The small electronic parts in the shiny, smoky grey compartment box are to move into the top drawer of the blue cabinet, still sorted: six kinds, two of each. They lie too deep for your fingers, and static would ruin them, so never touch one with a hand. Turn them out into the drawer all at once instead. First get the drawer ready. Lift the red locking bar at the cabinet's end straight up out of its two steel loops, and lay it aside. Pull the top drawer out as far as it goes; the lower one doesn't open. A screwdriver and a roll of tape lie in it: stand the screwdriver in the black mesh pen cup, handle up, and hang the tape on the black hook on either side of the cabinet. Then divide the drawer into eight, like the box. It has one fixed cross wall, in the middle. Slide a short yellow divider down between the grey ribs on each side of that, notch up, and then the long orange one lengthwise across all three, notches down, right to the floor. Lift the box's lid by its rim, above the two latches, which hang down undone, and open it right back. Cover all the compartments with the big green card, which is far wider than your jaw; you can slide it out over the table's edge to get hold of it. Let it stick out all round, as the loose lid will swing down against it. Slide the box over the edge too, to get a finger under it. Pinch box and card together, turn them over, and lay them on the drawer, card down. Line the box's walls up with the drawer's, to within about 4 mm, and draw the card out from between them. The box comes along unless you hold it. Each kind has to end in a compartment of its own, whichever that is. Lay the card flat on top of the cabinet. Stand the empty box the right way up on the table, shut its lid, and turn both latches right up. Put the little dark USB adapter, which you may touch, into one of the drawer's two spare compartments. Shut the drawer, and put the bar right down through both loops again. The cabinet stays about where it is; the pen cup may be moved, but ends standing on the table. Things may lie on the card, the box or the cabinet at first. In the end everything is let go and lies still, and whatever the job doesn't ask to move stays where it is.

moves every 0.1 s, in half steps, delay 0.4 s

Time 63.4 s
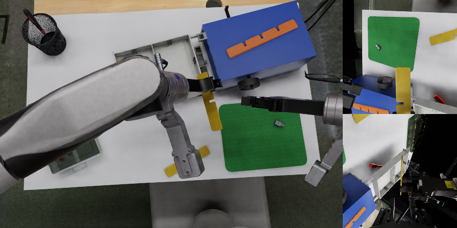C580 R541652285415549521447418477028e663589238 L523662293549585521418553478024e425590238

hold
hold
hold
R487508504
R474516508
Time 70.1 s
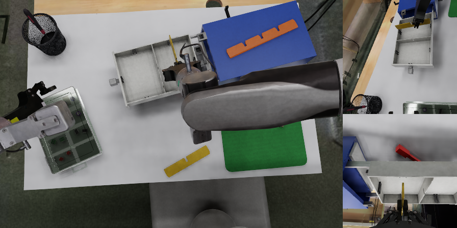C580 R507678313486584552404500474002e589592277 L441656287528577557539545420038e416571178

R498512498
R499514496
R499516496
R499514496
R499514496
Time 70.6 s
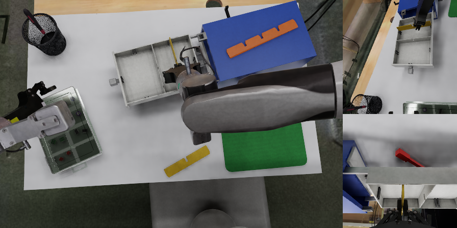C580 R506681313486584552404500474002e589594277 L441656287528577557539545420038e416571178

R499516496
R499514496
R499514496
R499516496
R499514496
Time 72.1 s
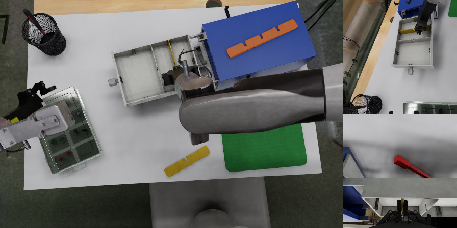C580 R506686313486584552404500473003e587596276 L441656287528577557539545420038e416571178

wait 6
R500476500
R500450500
R506444477488516512528
R512452447474530524528
R515474432467538529519
R516494424463544529500
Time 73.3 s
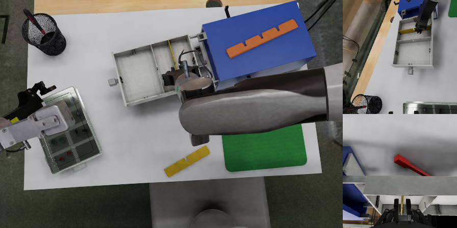C580 R506683312486584552404500473013e589596276 L441656287528577557539545420038e416571178

R521508408455552527500
R522512398449558528500e550530492
R523520392446560524500e549532488
R526520399447562518500
R523532396445562512500
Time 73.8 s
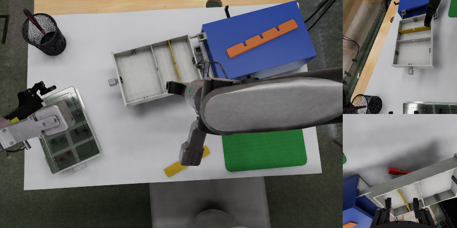C580 R510675294480593530405474516041e601599276 L441656287528577557539545420038e416571178

R523544396444560507500
R518554412453548503500
R518562428462536500500e522562461
R509556457478522498500e512538474
R508548485490510498500
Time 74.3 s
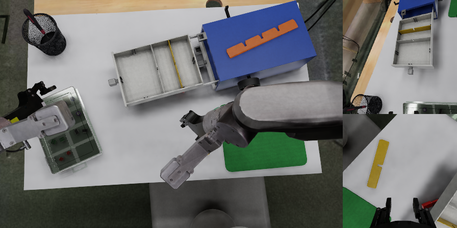C580 R515681267473596496436485575041e611612271 L441656287528577557539545420038e416571178

R503528492
R505512497
R502504498
hold
hold
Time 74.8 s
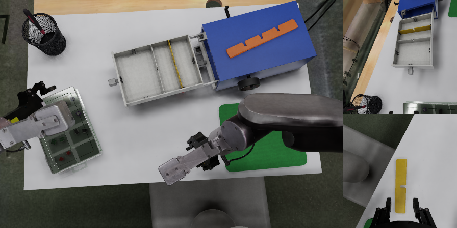C580 R517692257470594483450500587041e615623264 L441656287528577557539545420038e416571178

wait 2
R500518500
R500534500
R500544498
R499546496
R498536498
R500524498
R500512500
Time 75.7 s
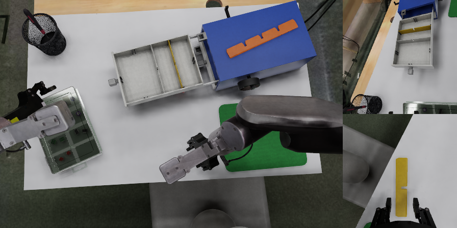C580 R517698257470594483450500587041e615625262 L441656287528577557539545420038e416571178

R500504500
hold
hold
R498504500
R498508500
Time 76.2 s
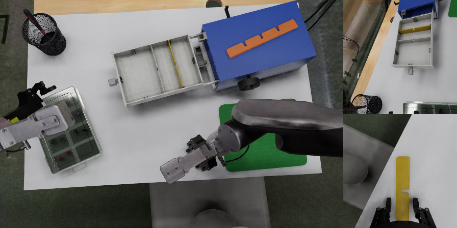C580 R517703257471594483451500587041e614627261 L441656287528577557539545420038e416571178

R500512500
R500512500
R500500500
R500500500
hold
hold
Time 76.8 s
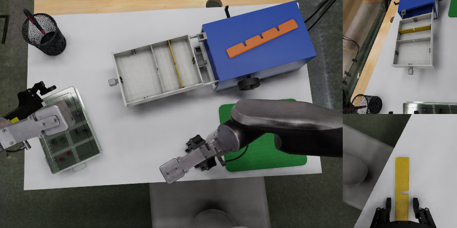C580 R517704257470594483450500587041e614628261 L441656287528577557539545420038e416571178

hold
R502502500
R502504500
R502504500500500500460
R502504500500500500460
R502502498500500500471
R500502498500500502476
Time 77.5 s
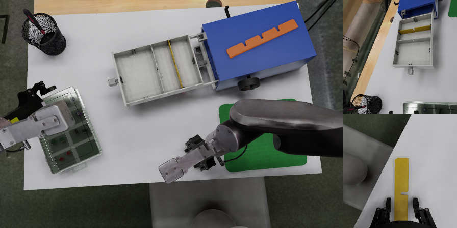C580 R516704257470594483450500587041e614628261 L441656287528577557539545420038e416571178

R500502498500500502476
R502502498500500500476
hold
hold
hold
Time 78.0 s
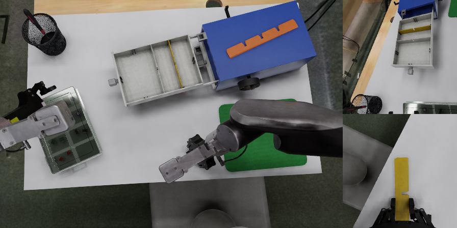C580 R516704257470594483450500587024e614628261 L441656287528577557539545420038e416572178

hold
R502480498 L520500501494500489489
R502458498 L542502503489498480489
R500432524515490505490 L578502508479498468493
R504418549531480507490 L608502511468500456500
R511418569545470509490 L623498516463502454500
R514420579553464509490 L625500516459502455500
R517420584554462507490 L629500517456504457500
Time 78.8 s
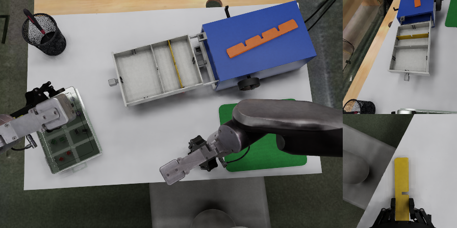C580 R517699257470594484449498586024e615625262 L448656286536578552544534417029e415574181

R515416585552460504490 L631500515452504458500
R516416588552460502490 L629500515451504462500
R518414588551460500490 L625500514451506464500e532580602
R518424578543466497490 L605500513458506471500e537576587
R516434567535470496490 L592504509463504476500
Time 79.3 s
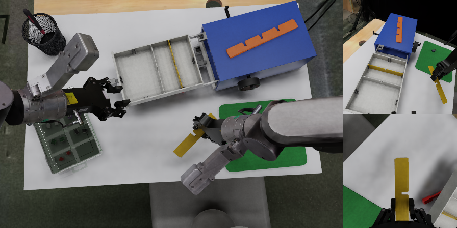C580 R521678277463592517426460554024e623607269 L483657289571568518547474416028e414587205

R509452546525478496490 L564502506474504486500
R506464535517488497490 L544500505483504491500
R502480514508492499490 L520500503491502494500
R499490506 L508500501
hold
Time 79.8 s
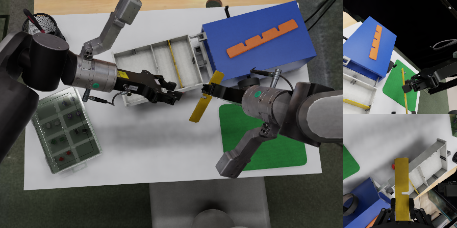C580 R525662294458584535415450516024e630593270 L506657291585553494534438430028e420601224

R498496500
R498496500
R498496500
R496496499
R496496499
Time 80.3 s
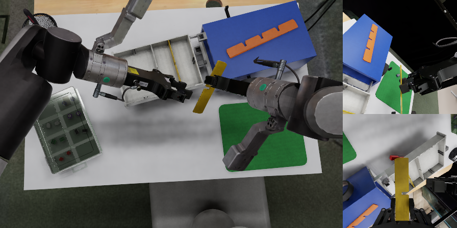C580 R525659297457582538414450509024e632590269 L510657291586550490531433433028e423604229

R498496500
R498496500
R498496500
R498496500
R498496500
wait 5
L514508498
L527516496
L542524493502500498500
L548528493
L540522492
L529514495
L515508496
L507502497
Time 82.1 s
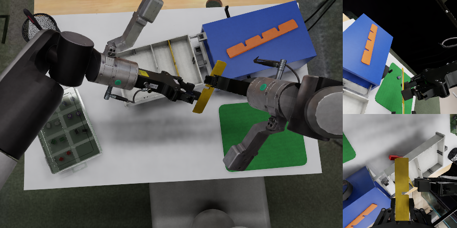C580 R525659297457582538414450509024e632590269 L517662291586550491532433433028e424606230

hold
hold
L502500500502498500472
L500500500502498500472
L498500500500500500484
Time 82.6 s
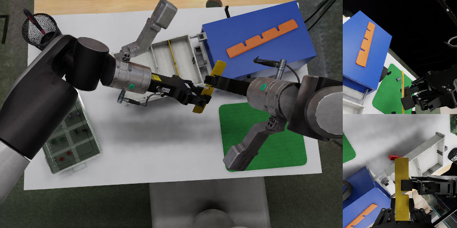C580 R525659297457582538414450509024e632590269 L521664290586549491531433433028e426608231

hold
hold
hold
hold
hold
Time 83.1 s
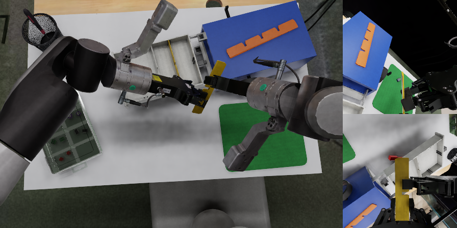C580 R525659297456582538414450509024e632590269 L521664290587549492532434432002e426608231

hold
hold
R500502500500502500516
R500502500500502500516
R500502500500500500513
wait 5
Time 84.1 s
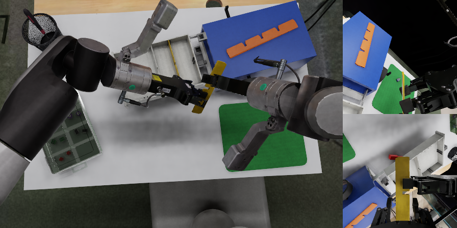C580 R525658297457582538414450509039e633589269 L521664290587549492531433432002e426608231

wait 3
R512480490
R521460481
R550462482497506508500
R576478484492512513500
R602526494485522520500 L491496505511506506499
R613562504480526525500 L485490508521512509499
R611574504478526521500 L475486516534522516499
R596564505481524517500 L464492521545530521499
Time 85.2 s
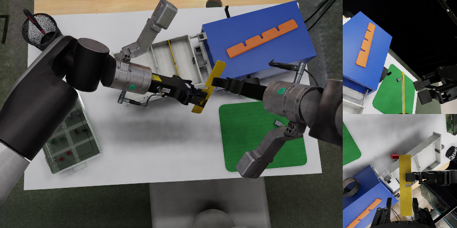C580 R534653293454581537416447514039e642589261 L521664290587549492532434432002e426607231

R570546503486516512500 L462492524549536524499
R550534502491512509500 L460496524547538526499
R524516502495506503500 L461496526543542525499
R510508500 L462496524541544525499
L461498526541546525499
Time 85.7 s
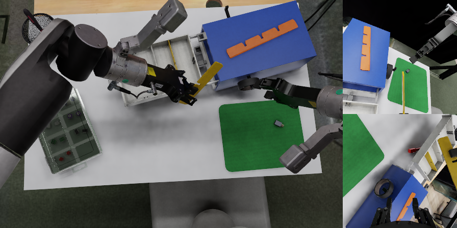C580 R557667294446577534433436537039e661591241 L513663294575566493522466409002e425602233

L462500524538548526499
L462502524532550525499
L463504527530550527499
L461508526528552527499
L464506525524554526499
